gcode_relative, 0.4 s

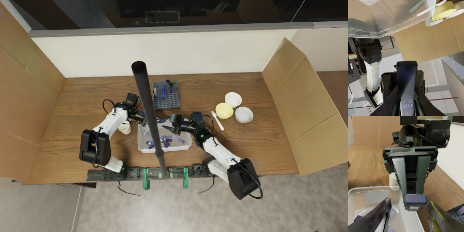R 221 -8 234, 30 94 -14, 93 -26 24, 43. L 240 19 213, -15 -94 -32, 93 -25 28, 17. Camera -166 -43 1007, 48 -2 -88, -4 -100 0

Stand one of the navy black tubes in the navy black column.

T1 G91 G1 X0.2 Y0.2 Z1.2 A-0.2 B-0.3 C0.0 S32.9
T2 G91 G1 X0.0 Y0.0 Z0.0 A0.0 B0.0 C0.0 S13.2
